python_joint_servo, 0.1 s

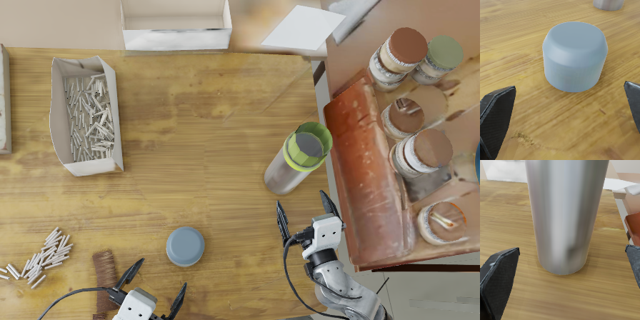R joints -17 -19 25 -46 38 49 -44, 317 -54 72, 96 20 -19, 20 -98 1, 82. L joints 37 30 41 -41 -38 22 -51, 190 209 40, 81 -51 -29, -53 -85 2, 82. Camera 130 191 876, 31 -15 -94, -5 -99 14
right.servo_j([-0.296, -0.332, 0.435, -0.808, 0.667, 0.853, -0.760])
right.gripper.move(0.082)
left.servo_j([0.654, 0.531, 0.721, -0.715, -0.657, 0.381, -0.882])
left.gripper.move(0.082)

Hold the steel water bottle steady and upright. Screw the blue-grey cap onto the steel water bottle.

right.servo_j([-0.299, -0.309, 0.503, -0.803, 0.594, 0.807, -0.784])
left.servo_j([0.651, 0.524, 0.701, -0.732, -0.647, 0.375, -0.880])
